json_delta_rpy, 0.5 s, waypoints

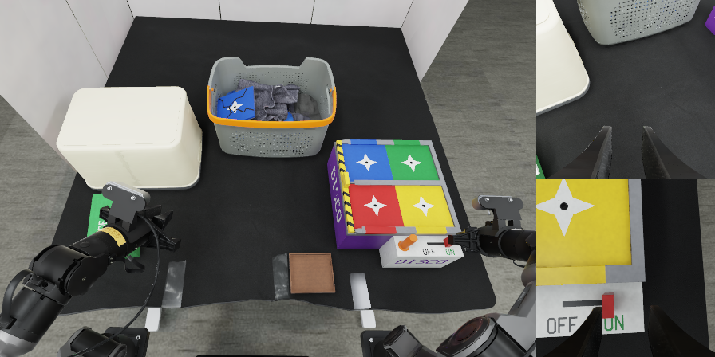R 237 -480 183, 42 -3 -91, -2 -100 2, 31. L 248 196 268, 70 -31 -65, -40 -92 0, 20. Camera -4 -7 857, 50 -2 -87, 1 -100 2

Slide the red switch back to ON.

{"right": {"position": {"x": -4.1, "y": 10.6, "z": 2.6}, "rotation": {"roll": 1.0, "pitch": 0.5, "yaw": 0.8}, "grip": 0.30}, "left": {"position": {"x": 0.0, "y": -0.3, "z": 0.1}, "rotation": {"roll": -0.1, "pitch": 0.0, "yaw": 0.0}}}
